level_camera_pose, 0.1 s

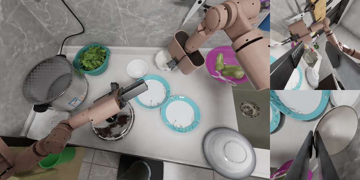R 111 555 359, -16 96 22, -46 -27 85, 5. L -30 396 193, 90 -18 39, 13 -75 -65, 51. Camera 684, -13 91 41, 99 14 0
R528639340484596522454473585005 L492599298590482539513425435051

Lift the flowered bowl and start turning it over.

R528638340484596523454472585000 L492599298590482539513425435050
